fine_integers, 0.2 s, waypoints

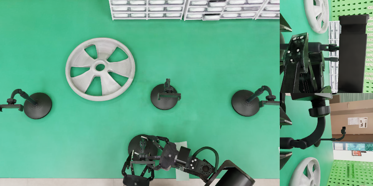R 423 22 124, 34 93 -17, 94 -34 -1, 49. L 398 22 84, 98 -12 -17, -13 -99 -1, 49. Camera 296 13 947, 36 3 -93, 4 -100 -1
42254,2240,12386,-16105,-11191,-13498,4945,39838,2246,8443,23384,-1629,19811,4943

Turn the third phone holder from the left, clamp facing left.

42822,2099,12491,-13838,-13068,-11609,4966,41219,1314,7980,24513,1127,20629,4976
